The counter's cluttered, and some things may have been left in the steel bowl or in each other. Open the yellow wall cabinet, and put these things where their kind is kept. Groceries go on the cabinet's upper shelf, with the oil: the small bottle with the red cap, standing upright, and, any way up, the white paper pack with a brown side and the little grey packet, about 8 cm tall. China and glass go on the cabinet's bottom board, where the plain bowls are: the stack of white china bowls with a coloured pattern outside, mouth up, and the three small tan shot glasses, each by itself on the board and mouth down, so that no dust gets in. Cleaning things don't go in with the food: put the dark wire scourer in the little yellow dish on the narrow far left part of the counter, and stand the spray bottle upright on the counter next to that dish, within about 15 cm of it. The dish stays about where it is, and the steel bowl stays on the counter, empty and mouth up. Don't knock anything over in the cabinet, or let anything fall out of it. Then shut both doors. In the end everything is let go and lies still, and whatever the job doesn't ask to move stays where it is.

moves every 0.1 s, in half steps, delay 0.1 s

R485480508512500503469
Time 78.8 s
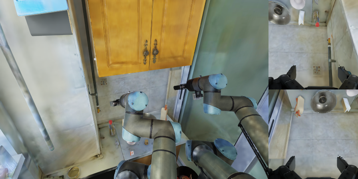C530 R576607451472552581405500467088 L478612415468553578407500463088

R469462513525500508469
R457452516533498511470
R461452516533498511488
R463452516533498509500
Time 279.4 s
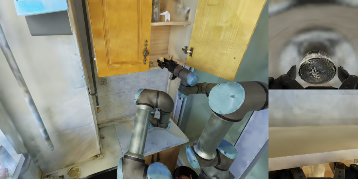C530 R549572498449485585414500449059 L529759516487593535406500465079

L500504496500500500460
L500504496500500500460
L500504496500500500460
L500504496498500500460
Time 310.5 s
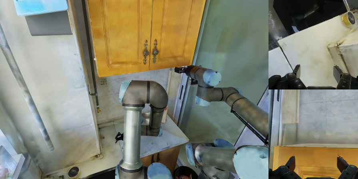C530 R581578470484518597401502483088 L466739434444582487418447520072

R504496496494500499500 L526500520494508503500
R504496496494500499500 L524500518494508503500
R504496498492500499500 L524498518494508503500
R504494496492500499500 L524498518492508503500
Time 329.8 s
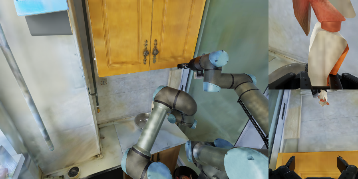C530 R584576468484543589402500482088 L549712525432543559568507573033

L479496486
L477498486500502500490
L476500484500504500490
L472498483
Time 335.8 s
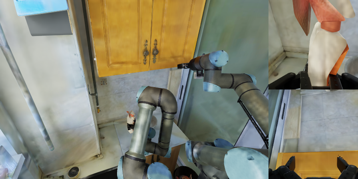C530 R584576468484543589402500482088 L487715473450543575585507552033

L476508476500504500490
L484506485
L484504483
L482504482500502500490
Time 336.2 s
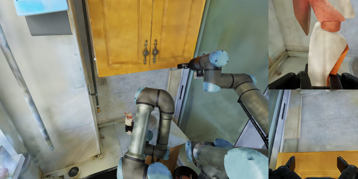C530 R584576468484543589402500482088 L483716469452543576586507551033

L476506476
L476508476500504500490
L478508476
L478508476
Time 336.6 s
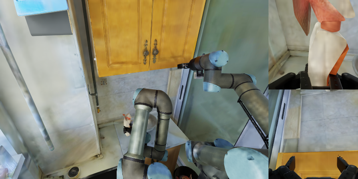C530 R584576468484543589402500482088 L479717465453543577587507549033

L478506476498502500490
L476506476
L484504483
L486506485500502500490
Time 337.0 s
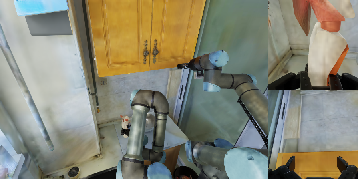C530 R584576468484543589402500482088 L475717461454544577587507548033

L484506481
L478508476500504500490
L478506476
L477508474
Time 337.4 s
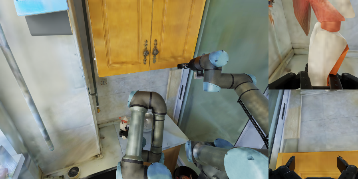C530 R584576468484543589402500482088 L472718458455543578588507547033

L477508474500502500490
L477508474
L478506476500504500490
L486504485
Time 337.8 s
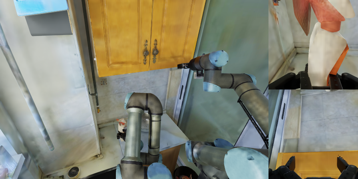C530 R584576468484543589402500482088 L468719454456543579589507546033

L484504483
L484506481
L477508474500502500490
L480508476
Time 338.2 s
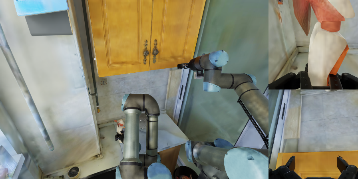C530 R584576468484543589402500482088 L465720451457543579589507545033

L477506474
L479506474500502500490
L479506474
L479506474500504500490
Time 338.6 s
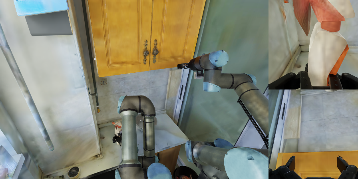C530 R584576468484543589402500482088 L461721446458543580590506543033

L486504483
L486506483
L486506481
L479508474
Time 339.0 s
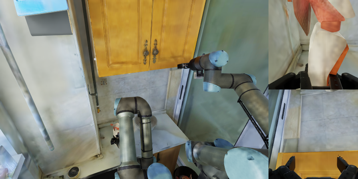C530 R584576468484543589402500482088 L458722443459543581590506542033

L479506474
L479508474500502500490
L479506474
L479506474
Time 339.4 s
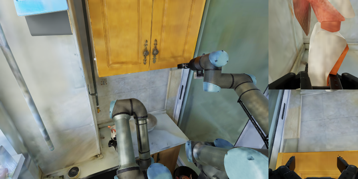C530 R584576468484543589402500482088 L454723438460543581591506542033

L479506474500502500490
L488506483
L488506483
L486506481
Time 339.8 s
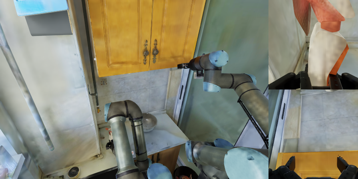C530 R584576468484543589402500482088 L451724434461543581591506541033

L479506474
L482506476
L482506476
L481508474502502502490
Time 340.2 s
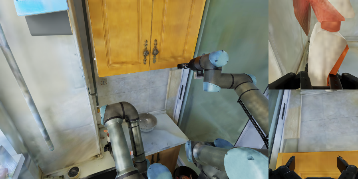C530 R584576468484543589402500482088 L448725430461543581591506541033

L481508474
L481508474
L488504483
L486504483
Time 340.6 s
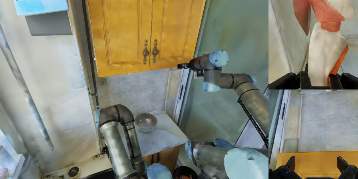C530 R584576468484543589402500482088 L445726426461542582591506540033

L486506481
L481508474
L483508474
L481508474
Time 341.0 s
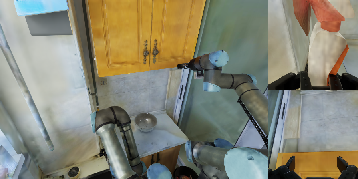C530 R584576468484543589402500482088 L442727422461542582591506540033

L481508474502498500490
L481508474
L481508474
L488504483
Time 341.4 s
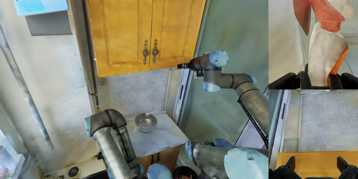C530 R584576468484543589402500482088 L438728417460541582591506541033

L486506483
L484506483500498500490
L476506476500496500490
L478504478500496500490
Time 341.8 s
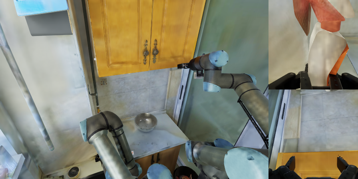C530 R584576468484543589402500482088 L435729414460541582591506542033

L476506476498496500490
L476504478500496502490
L476504478500496502490
L478506478500496500490
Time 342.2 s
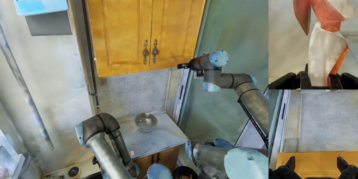C530 R584576468484543589402500482088 L431730410457541580589507544033

L476506480500494500490
L472504485500494500490
L470504485500494500490
L472504485498494500490
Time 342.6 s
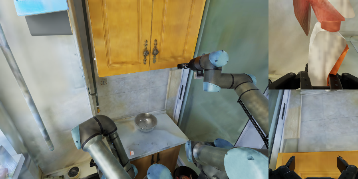C530 R584576468484543589402500482088 L426731406454542579588507547033

L472502485500494500490
L470502485500494502490
L470504483500494500490
L472504485500494500490
